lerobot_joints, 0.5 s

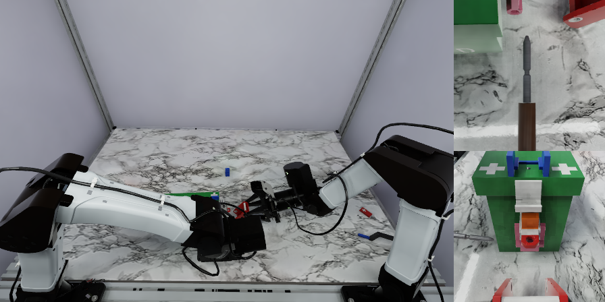R joints 36 108 37 35 -53 -28, 231 -68 63, -6 94 -35, 100 6 0, 37. L joints -83 114 84 -51 -22 -83, 111 3 64, 40 -10 -91, 0 -99 11, 9. Camera -175 -1 643, 76 0 -65, 1 -100 1
{"right_j1.pos": 36.3, "right_j2.pos": 107.6, "right_j3.pos": 36.7, "right_j4.pos": 35.4, "right_j5.pos": -52.8, "right_j6.pos": -28.4, "right_grip.pos": 39, "left_j1.pos": -83.1, "left_j2.pos": 114.4, "left_j3.pos": 84.2, "left_j4.pos": -50.8, "left_j5.pos": -21.7, "left_j6.pos": -82.9, "left_grip.pos": 10}

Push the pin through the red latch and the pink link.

{"right_j1.pos": 36.3, "right_j2.pos": 107.6, "right_j3.pos": 36.7, "right_j4.pos": 35.4, "right_j5.pos": -52.8, "right_j6.pos": -28.4, "right_grip.pos": 0, "left_j1.pos": -85.8, "left_j2.pos": 117.3, "left_j3.pos": 84.1, "left_j4.pos": -51.0, "left_j5.pos": -28.0, "left_j6.pos": -88.4, "left_grip.pos": 0}
